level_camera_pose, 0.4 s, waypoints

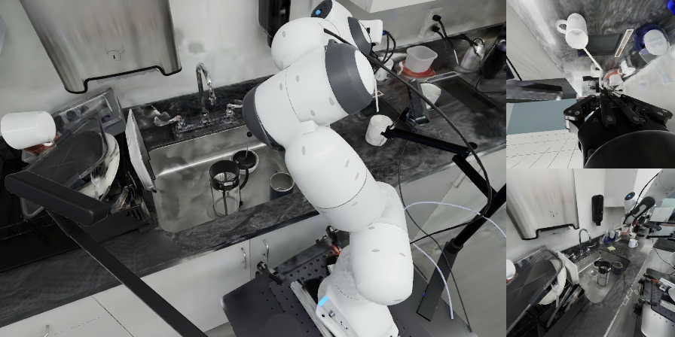R 407 561 954, 72 62 31, -34 -7 94, 4. Camera 863, 0 75 66, 100 0 0
R602640488572562531466493594004

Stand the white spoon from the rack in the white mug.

R605644488575560528468495595000
